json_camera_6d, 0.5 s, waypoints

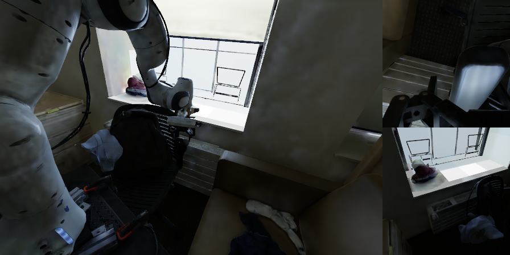R -57 72 890, -8 86 50, -99 -14 8, 88. Camera 498, 7 -87 -48
{"arm": {"position": [-0.057, 0.072, 0.890], "rotation": [-0.139, 0.487, -0.862, -0.987, -0.138, 0.081], "gripper": 0.088}}

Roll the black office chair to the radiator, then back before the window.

{"arm": {"position": [-0.050, -0.036, 0.828], "rotation": [-0.138, 0.491, -0.860, -0.987, -0.138, 0.080], "gripper": 0.088}}
